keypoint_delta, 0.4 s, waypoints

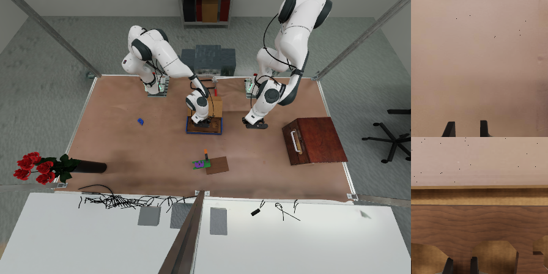R -34 1010 448, -2 100 -2, -100 -2 7, 18. L 306 824 365, 1 100 0, -100 0 2, 26. Camera 1063, -1 95 31, 100 1 0

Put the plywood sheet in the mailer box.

R506534498486499505522501503 L500499500495500500504500500
